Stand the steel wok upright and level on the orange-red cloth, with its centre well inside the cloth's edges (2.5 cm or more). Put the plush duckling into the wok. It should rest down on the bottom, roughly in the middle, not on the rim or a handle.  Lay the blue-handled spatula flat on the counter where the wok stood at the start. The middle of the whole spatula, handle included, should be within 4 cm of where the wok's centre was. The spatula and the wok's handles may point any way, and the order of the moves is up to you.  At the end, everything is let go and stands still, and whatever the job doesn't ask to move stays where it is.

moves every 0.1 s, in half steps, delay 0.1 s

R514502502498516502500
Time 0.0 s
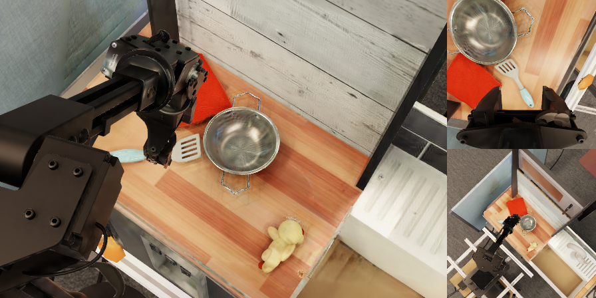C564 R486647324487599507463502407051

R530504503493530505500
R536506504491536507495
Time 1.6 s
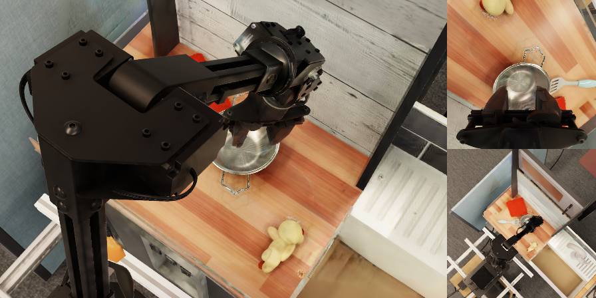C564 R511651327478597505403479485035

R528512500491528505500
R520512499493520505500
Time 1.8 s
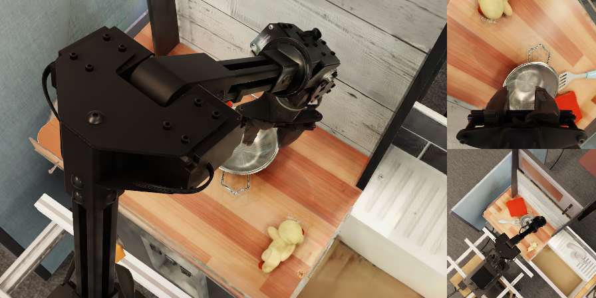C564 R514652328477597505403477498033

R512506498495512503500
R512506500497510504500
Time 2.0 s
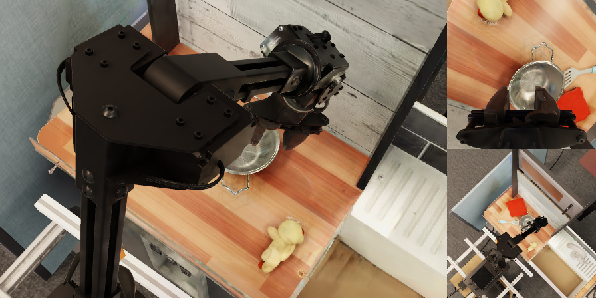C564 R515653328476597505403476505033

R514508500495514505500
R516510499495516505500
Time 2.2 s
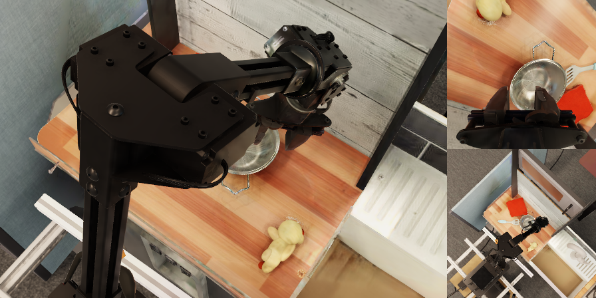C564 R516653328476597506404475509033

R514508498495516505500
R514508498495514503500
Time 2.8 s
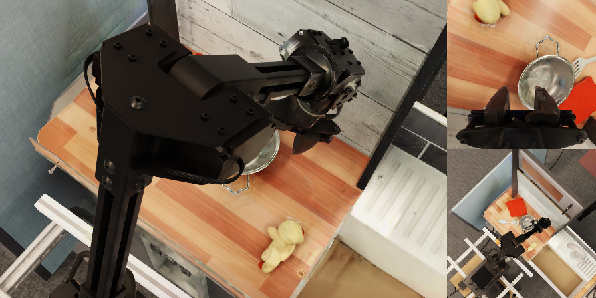C564 R519655328474596506406473520033

hold
R504502499
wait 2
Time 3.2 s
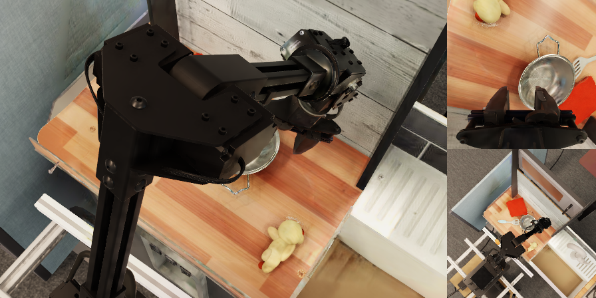C564 R519655328474596506406473520033

hold
hold
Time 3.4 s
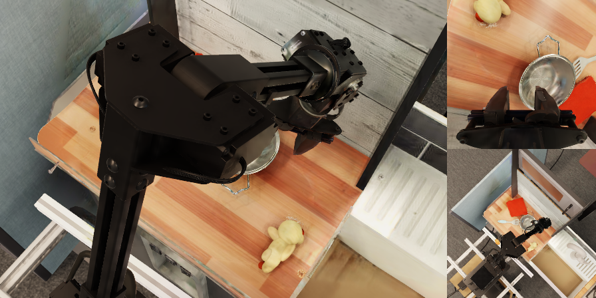C564 R519655328474596506406473520033

R494518501
R490532502
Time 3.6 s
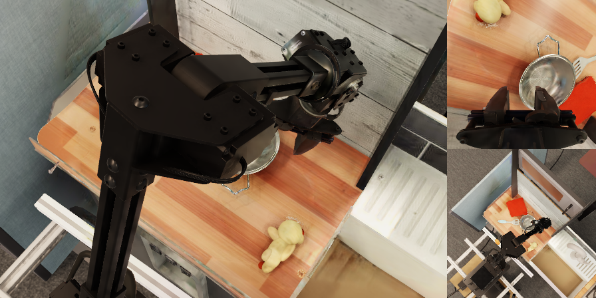C564 R519655328474596506406473520033

R488540500
R490536502
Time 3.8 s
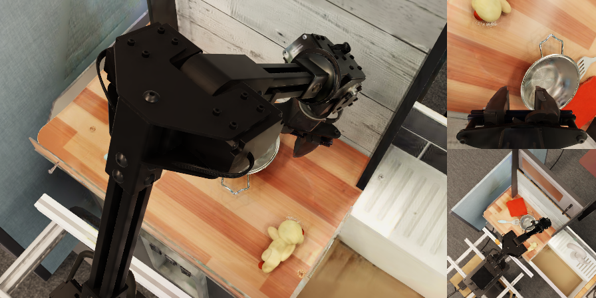C564 R519658328474596507406473521033

R488528500
R490520500
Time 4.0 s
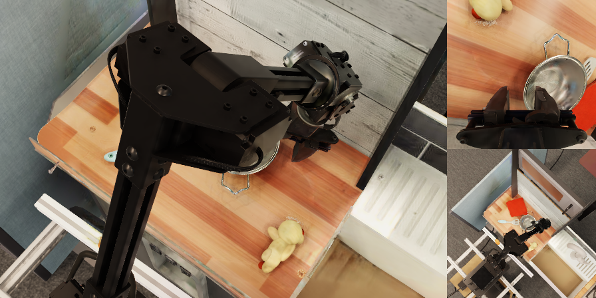C564 R519662328474596507406473522033

R494510501500498500467
R494506501500498500467
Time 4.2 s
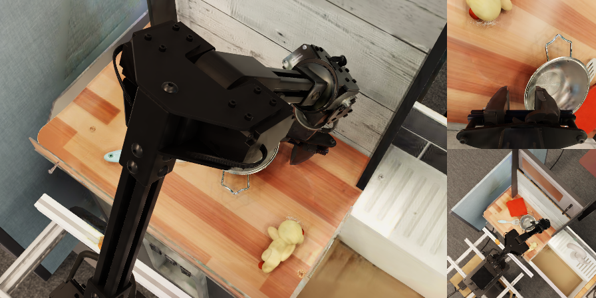C564 R519662328474596507406473522026

R494504501500498500481
R496504501500498500494
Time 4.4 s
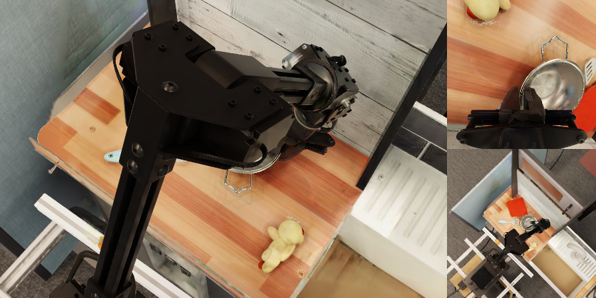C564 R518662328473596507406472522007

R496504499498498498494
R496504501498498498494
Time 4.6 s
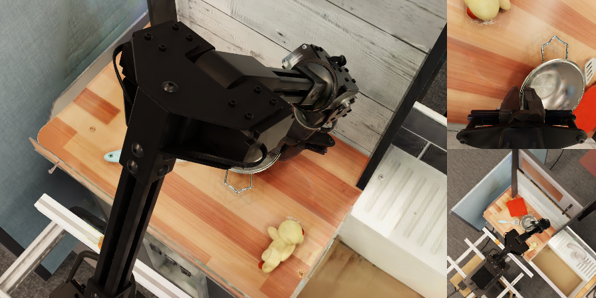C564 R518662328473596507406472522007

R496480501500502500494
R496456501500504500494
R480438513500508500494
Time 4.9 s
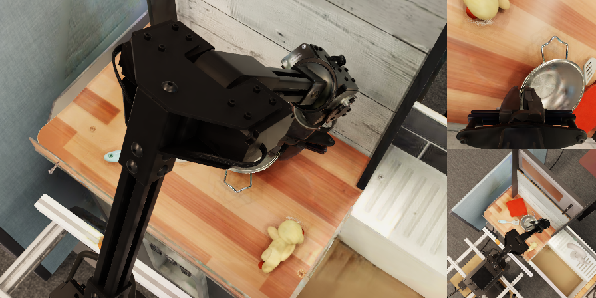C564 R518661329472596507407472524007

R469424530502510498494
R453450541502508498494
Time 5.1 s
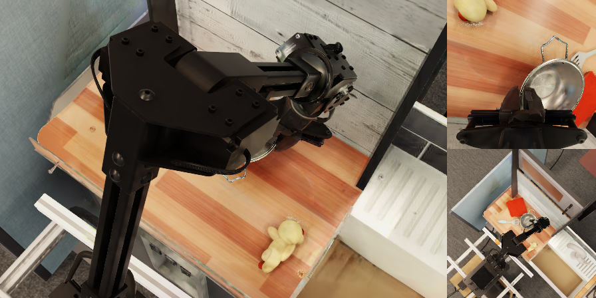C564 R516656330473596508408472528007

R446478548502506498494
R444490548500506498494
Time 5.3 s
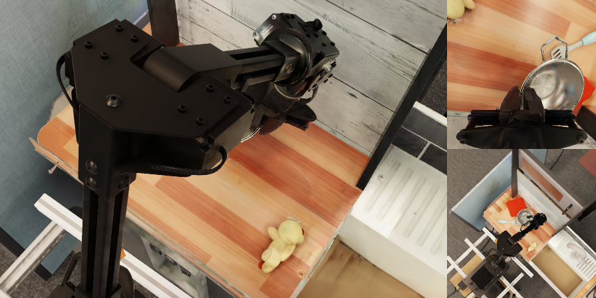C564 R510653333473596507409472530007

R449498545502506498494
R457504540502506498494
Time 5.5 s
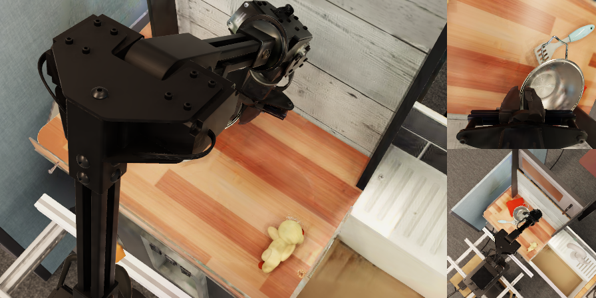C564 R504653337473596507409472532007

R466506533
R471506528502504500494
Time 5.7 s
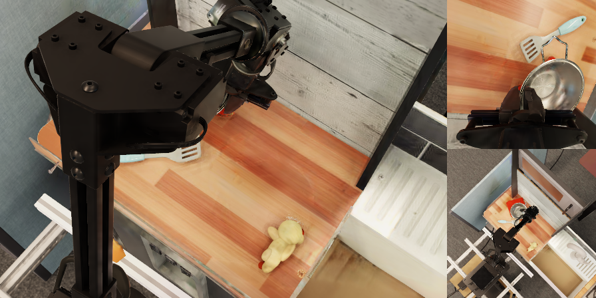C564 R500654341474596508410473533007

R481502521
R489504517
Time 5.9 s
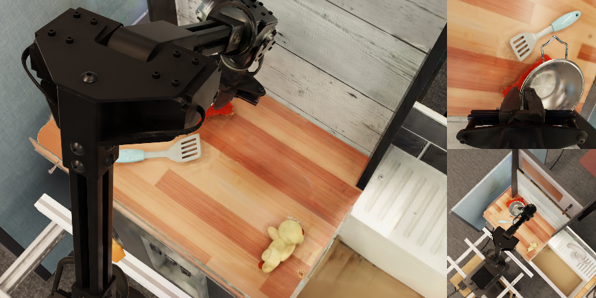C564 R498654343474596508410473534007

R494510513
R494510511502504500494
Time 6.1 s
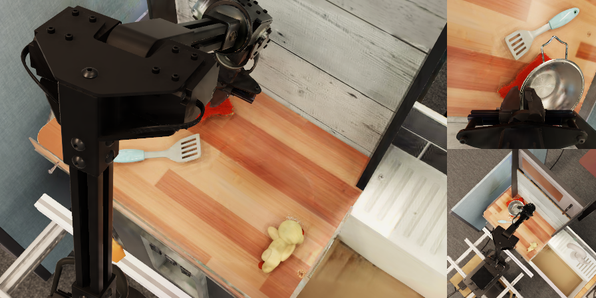C564 R497656344474596508410473535007

R495508509
R496506510
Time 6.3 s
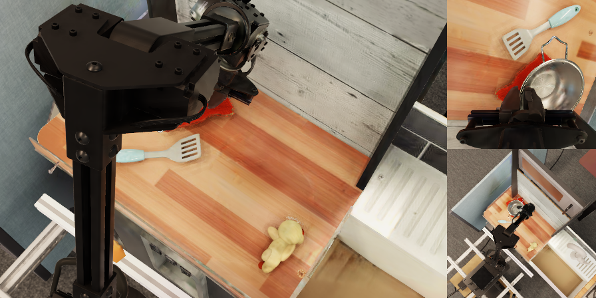C564 R496657344474596509411472535007

R496506510502504498494
R495508509
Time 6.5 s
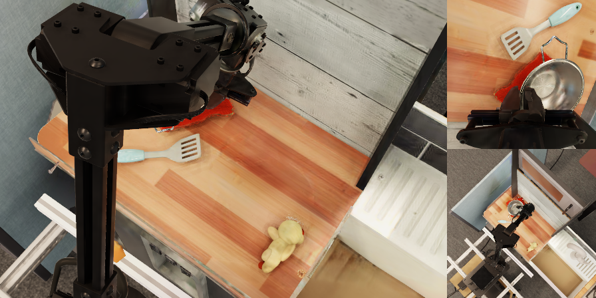C564 R496658345474596509411472536007

R497502508
R499498504
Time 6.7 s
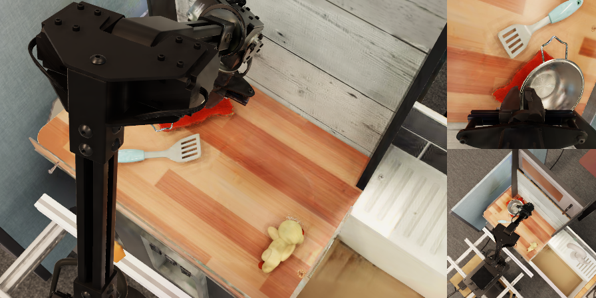C564 R495659346474596509411473536007

R499494504
R499494504
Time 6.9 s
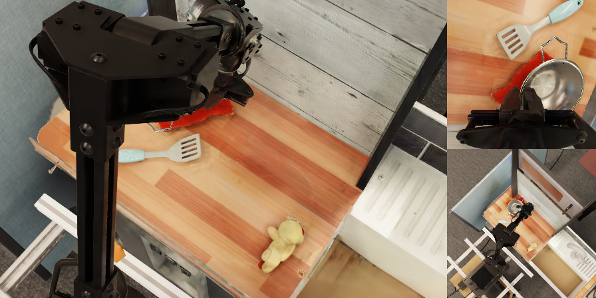C564 R495660346474596509411473536007

R499494504
R502494502
R502496502
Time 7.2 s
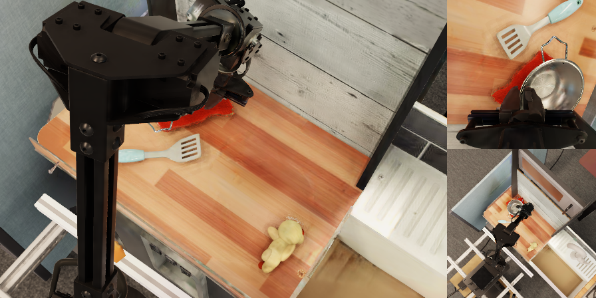C564 R495659346474596509411473536007

R500496502
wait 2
R499510504
R499518508
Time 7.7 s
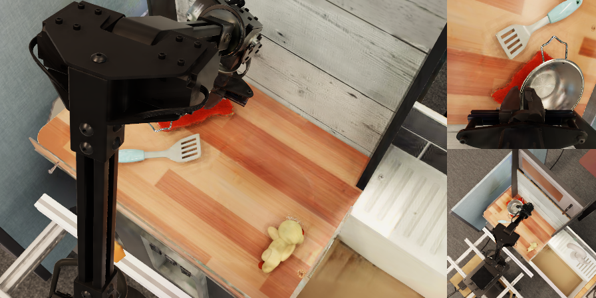C564 R495659346474596510411473537007

R499518508
R497514504
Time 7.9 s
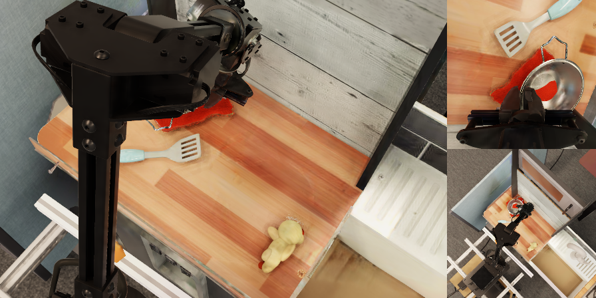C564 R495660347474596511411472537007

R498512502498500500521
R498510500498500500521
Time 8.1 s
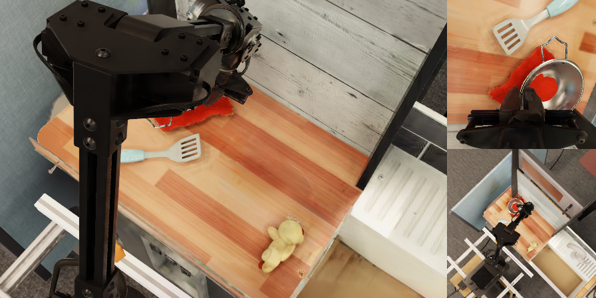C564 R495661348474596511412472537011

R498508498498498500516
hold
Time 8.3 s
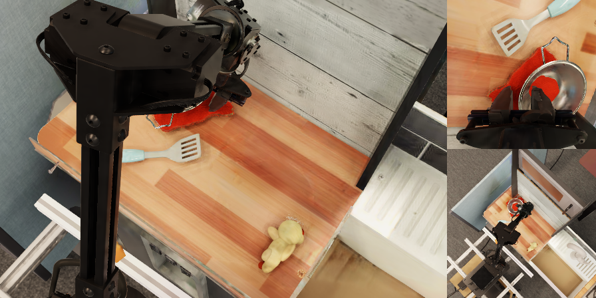C564 R495662347474596510412472537026

hold
hold
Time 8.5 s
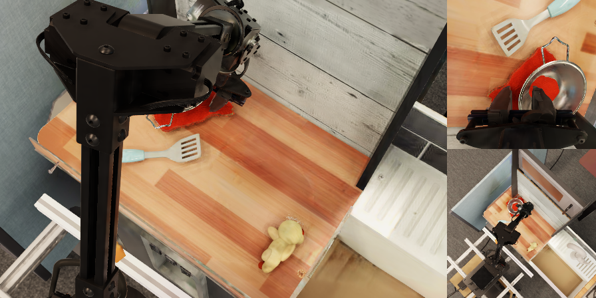C564 R495662347474596510412472538027

hold
R507480497
R511460494
R523458471499508496505
R534460451497514491505
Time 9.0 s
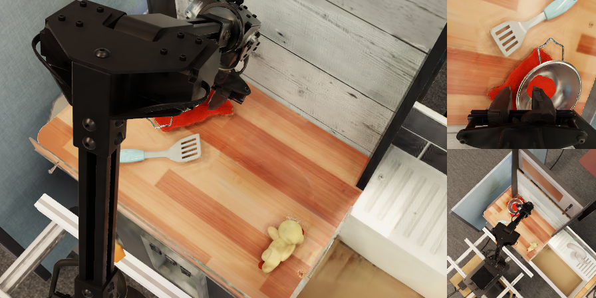C564 R495659347474596510412472537028

R529474456497512493500
R526488449495514493508
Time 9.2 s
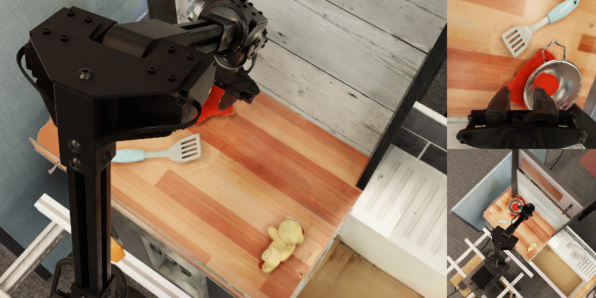C564 R498655344478597511412475541031

R528494436491516491508
R531496430491518491500
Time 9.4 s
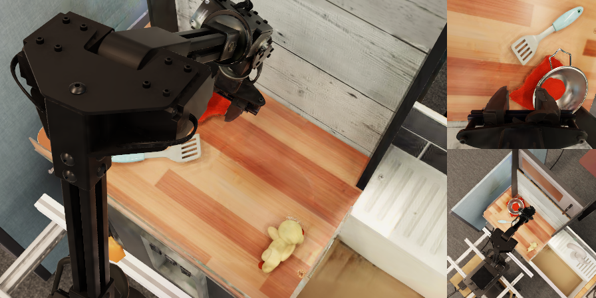C564 R500654338480598509414478545036

R532494434496520489507
R533494430494520489507
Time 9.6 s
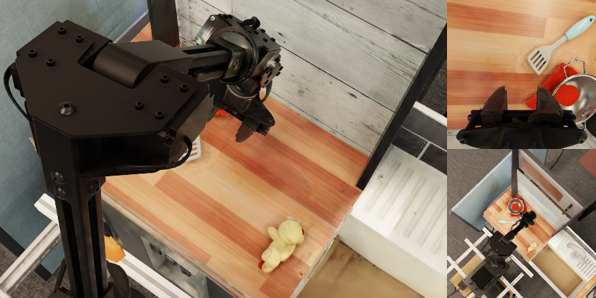C564 R503654332484598507416483551039

R531494434494518489500
R528498438495518491507
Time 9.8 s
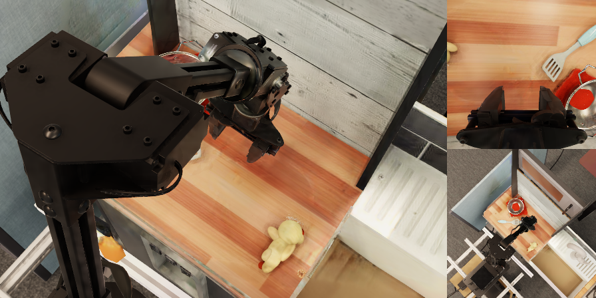C564 R506654325488599506419487557044

R525500443495516491506
R522500451495514493500
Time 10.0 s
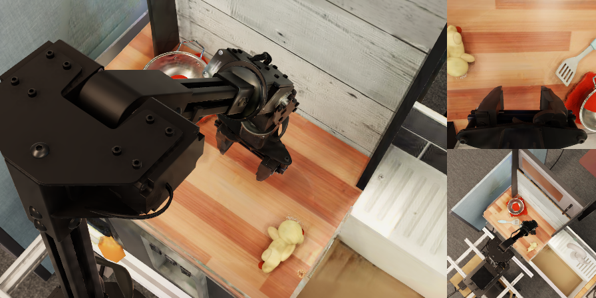C564 R510654319493600504422492562050

R516500460497510493500
R513500472499508496500
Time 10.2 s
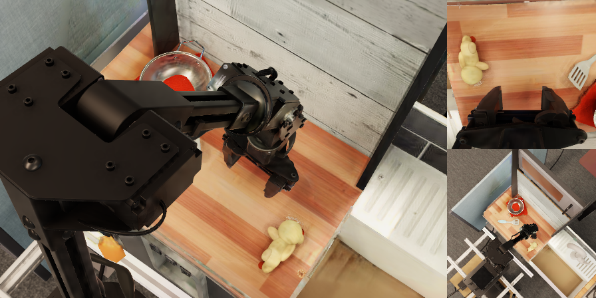C564 R511655316494600503424494564050

R510502475496508497500
R510502477497508495500
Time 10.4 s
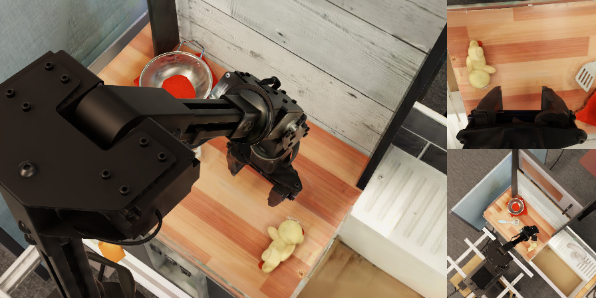C564 R512655314496600503425495566050

R507502479499506496500
R507502481
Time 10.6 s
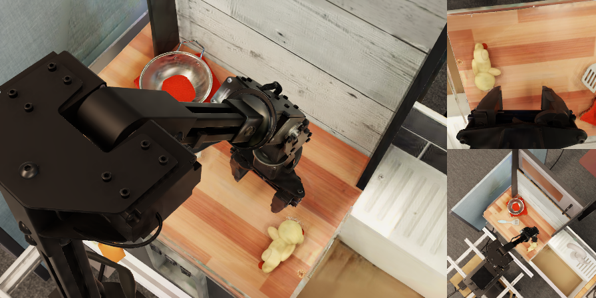C564 R513655312497600502426497567050

R507502481498506498500
R507502481498506498500
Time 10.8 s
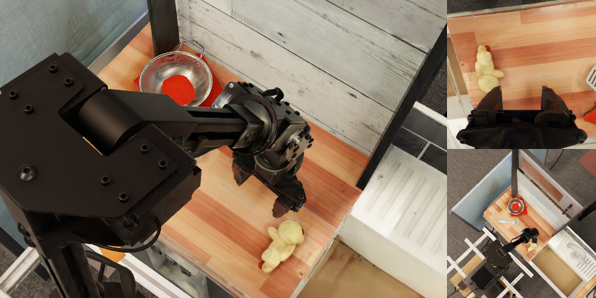C564 R513656311498600502427497568050

R507502483498504498500
R504502486
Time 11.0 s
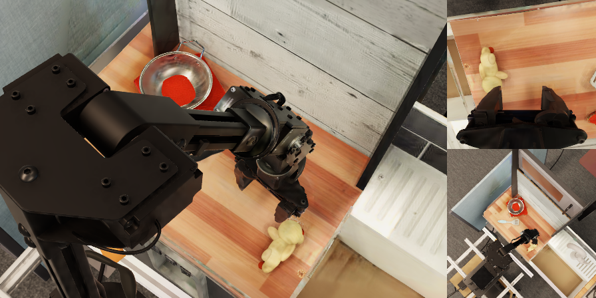C564 R514656309498600501428498569050

R501498492
R501498494
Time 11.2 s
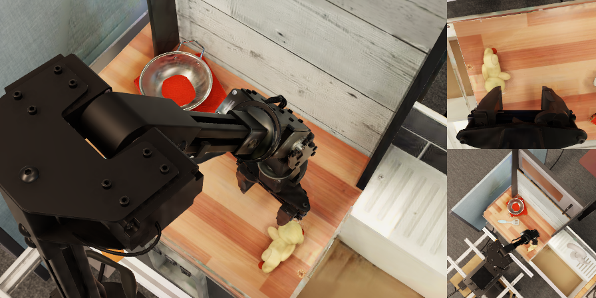C564 R514656309499600501428499569050

R499500494
R499498494
R499498494
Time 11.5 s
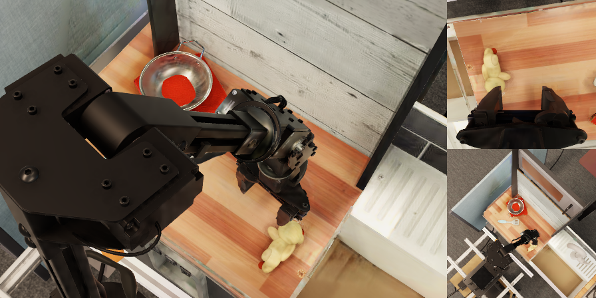C564 R514656309499600501428499569050

R501498496
hold
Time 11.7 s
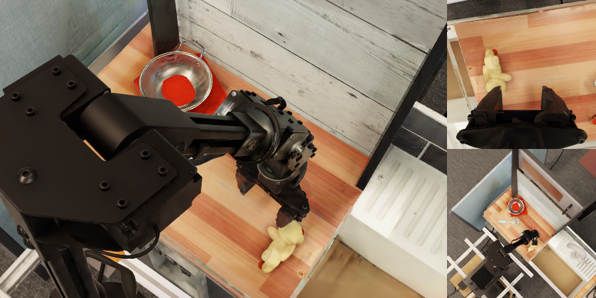C564 R514656308499600500428499570050

hold
R507506479
R516510460
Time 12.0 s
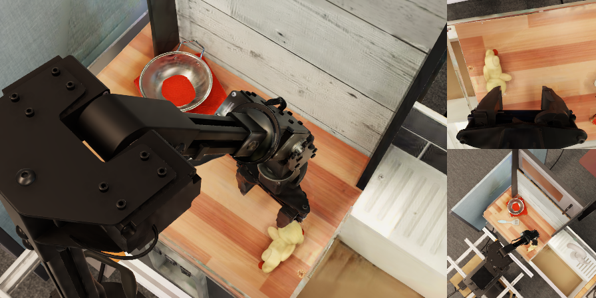C564 R515656307499600500429499570050

R519524456
R517532466
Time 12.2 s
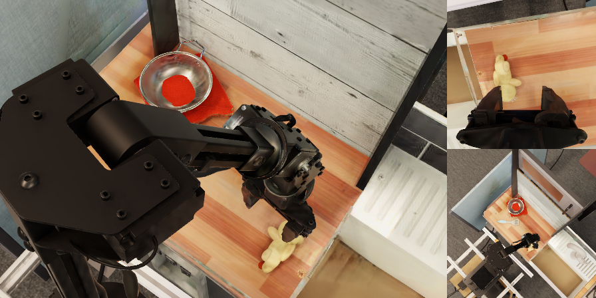C564 R517658303500600502429499571050

R507540481
R497546491
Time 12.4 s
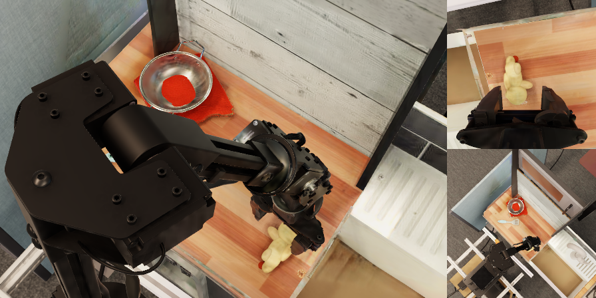C564 R519660301501600502429500571050

R494534497
R496522497
